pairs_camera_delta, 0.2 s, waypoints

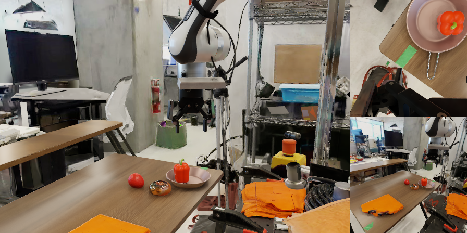R 51 51 1019, 1 99 17, -98 4 -21, 88. Camera 398, 0 -98 -20

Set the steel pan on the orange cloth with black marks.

position x=-15 y=+27 z=+16 rotation rx=+1.4 ry=+3.2 rz=+1.1
